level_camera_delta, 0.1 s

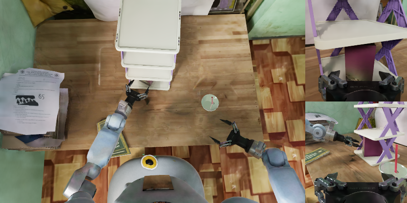R 313 1134 135, -79 34 51, 55 0 84, 102. L -62 1228 406, 43 34 84, 89 1 -46, 93. Camera 1324, 0 97 23, 100 0 0

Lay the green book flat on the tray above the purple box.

R500500500500500500501 L495496489500500500501
